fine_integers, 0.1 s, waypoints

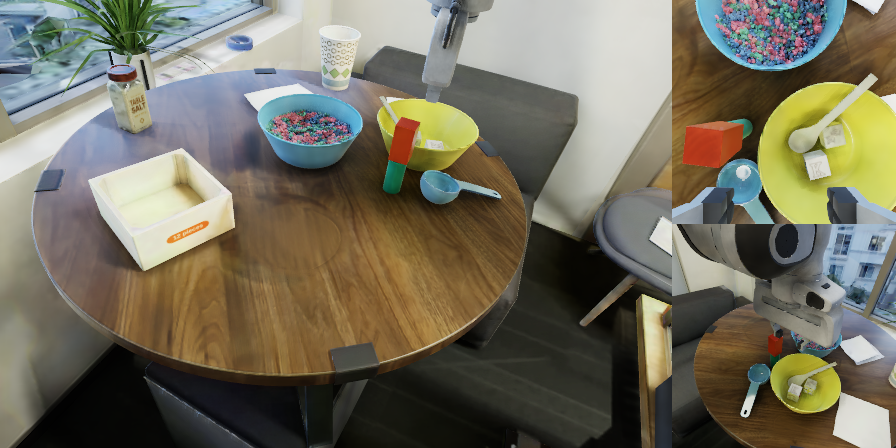R 566 -70 158, 0 0 -100, 25 -97 0, 53. Camera 404 527 410, 33 -66 -67, -85 -51 9
56578,-7031,15843,31155,3971,10,5315

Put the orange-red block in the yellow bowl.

57296,-1209,16105,31342,2242,-4,5216
